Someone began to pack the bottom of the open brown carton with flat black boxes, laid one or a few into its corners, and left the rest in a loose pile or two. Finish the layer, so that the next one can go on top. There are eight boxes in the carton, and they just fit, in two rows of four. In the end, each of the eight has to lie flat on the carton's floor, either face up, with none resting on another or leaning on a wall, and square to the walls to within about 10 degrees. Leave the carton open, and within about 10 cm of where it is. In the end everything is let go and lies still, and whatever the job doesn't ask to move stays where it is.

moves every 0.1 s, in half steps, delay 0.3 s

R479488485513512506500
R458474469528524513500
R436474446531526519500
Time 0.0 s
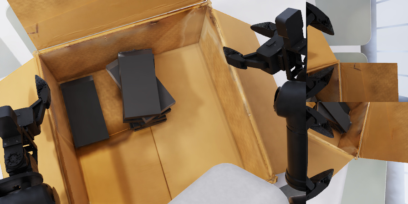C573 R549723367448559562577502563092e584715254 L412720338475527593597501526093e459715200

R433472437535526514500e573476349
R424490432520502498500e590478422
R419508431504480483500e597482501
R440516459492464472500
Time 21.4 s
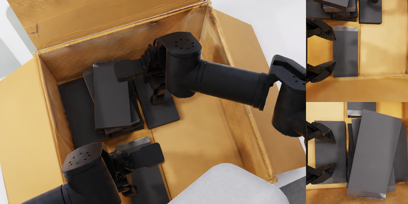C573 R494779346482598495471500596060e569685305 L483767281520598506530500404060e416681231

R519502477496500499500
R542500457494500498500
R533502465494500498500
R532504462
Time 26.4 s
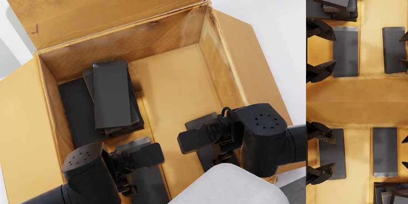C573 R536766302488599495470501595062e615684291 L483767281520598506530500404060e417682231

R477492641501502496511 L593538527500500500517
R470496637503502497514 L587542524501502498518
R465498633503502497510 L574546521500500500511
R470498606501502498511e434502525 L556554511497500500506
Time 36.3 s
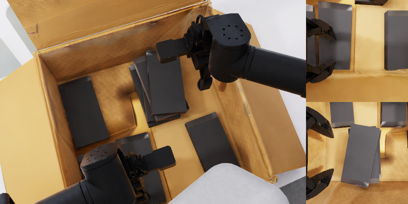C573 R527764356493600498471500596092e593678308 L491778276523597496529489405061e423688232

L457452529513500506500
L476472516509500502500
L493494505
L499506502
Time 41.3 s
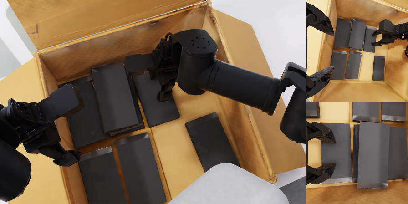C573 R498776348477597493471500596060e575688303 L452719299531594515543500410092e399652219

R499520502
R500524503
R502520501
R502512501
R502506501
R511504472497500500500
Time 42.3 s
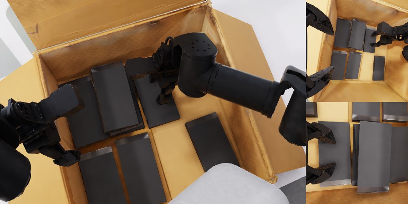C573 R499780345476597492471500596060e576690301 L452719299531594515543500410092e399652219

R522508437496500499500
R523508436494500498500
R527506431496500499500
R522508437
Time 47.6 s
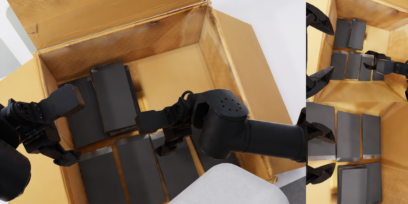C573 R494767308459591490472498596060e593701285 L452719299531594515543500410092e399652219

R389506563495508509500
R391512560495508509500
R398514561496510507500
R416510546498508506500
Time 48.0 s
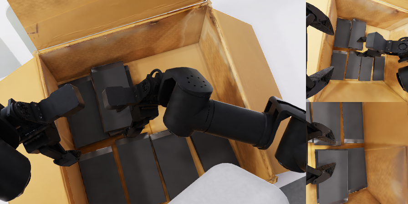C573 R470764319452587489476499597060e573700290 L452719299531594515543500410092e399652219

R435508536498506506500
R469504521
R495502509e491488511
R502500504e502492510
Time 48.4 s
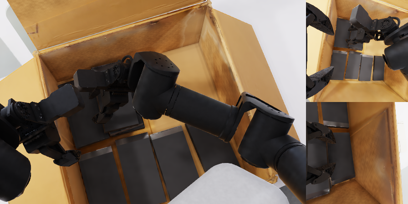C573 R450767329447584490481499598060e554696291 L452719299531594515543500410092e399652219

R505502507
R505500504
hold
hold
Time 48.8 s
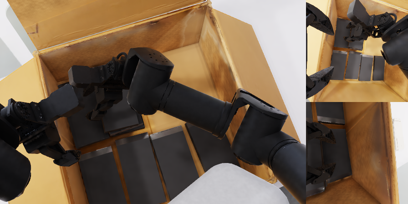C573 R447767331446583490482500598060e550693292 L452719299531594515543500410092e399652219

hold
hold
hold
R496524499
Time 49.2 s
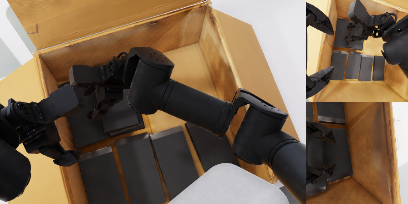C573 R448767331446583490482500598060e550693292 L452719299531594515543500410092e399652219

R491548498
R503556497498500496500
R511550499500498494500
R526526509502494491500e503484518
R541508514502490488500
R549502523506490487500
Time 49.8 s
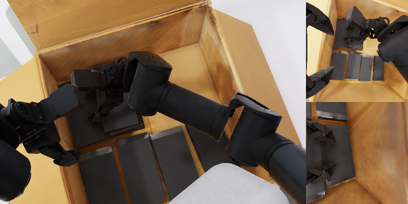C573 R448775331447584490482500598060e548692292 L452719299531594515543500410092e399652219

R547502519505492488500
R550502516505494485500
R556502521506496484500
R557502522506496484500
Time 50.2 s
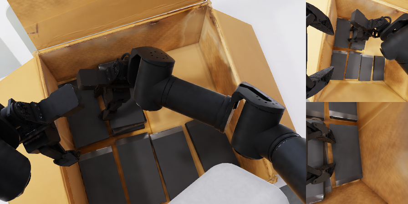C573 R455777333454588488476500597060e550690295 L452719299531594515543500410092e399652219

R558502521506496481500e520482522
R558502521506496481500e519480524
R557500522507496482500
R559502524507498482500
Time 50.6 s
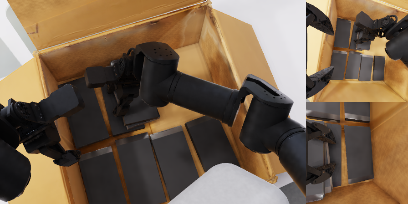C573 R467778337464593489473501596060e554689298 L452719299531594515543500410092e399652219

R558502521506496484500
R558500521505498488500
R561500523502500491500
R563500522502500494500
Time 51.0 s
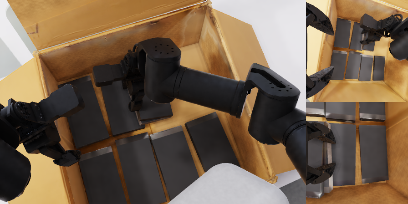C573 R478778341476597493471500596060e558686302 L452719299531594515543500410092e399652219

R563500522502500494500
R562502516
R562504516502498494500
R564504518502498494500
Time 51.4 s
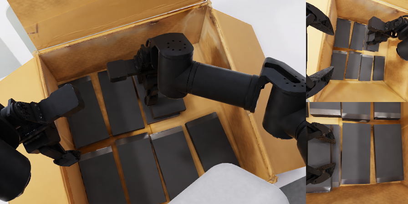C573 R491778346482598495471500596060e566685305 L452719299531594515543500410092e399652219

R561502518501500496500
R561504518501500496500
R559504517501500496500
R530472502
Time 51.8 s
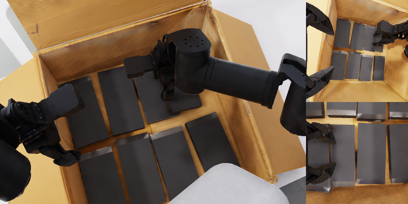C573 R504778350485599496471500596060e575684306 L452719299531594515543500410092e399652219

R503442487500502500500
R485402477499504507511
R494378474499510510511
R499364476499512510517e546474508
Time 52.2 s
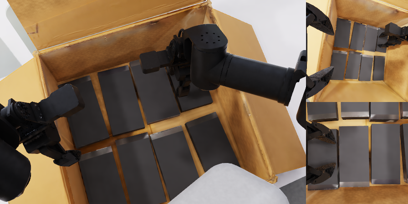C573 R513775351488599496472501596060e583682307 L452719299531594515543500410092e399652219

R496360471499510510512e536472507
R496364473501510511515
R498366475502510510511
R498390480501508508512
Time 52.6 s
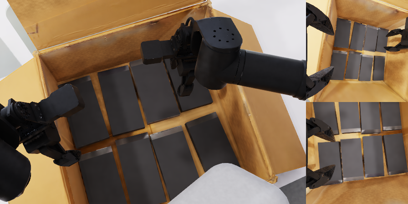C573 R513751345483598495480502598073e590677309 L452719299531594515543500410092e399652219

R497412485502504507508
R501454493
R496484499
R498500499
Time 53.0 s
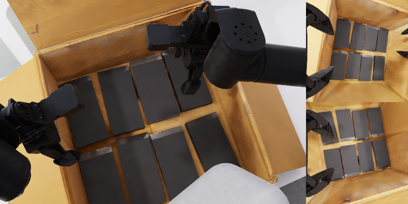C573 R513727340477597496487501599088e595669312 L452719299531594515543500410092e399652219

hold
hold
hold
hold
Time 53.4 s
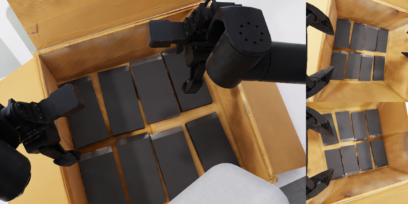C573 R513723340476597497487499599092e595667312 L452719299531594515543500410092e399652219

hold
hold
hold
hold
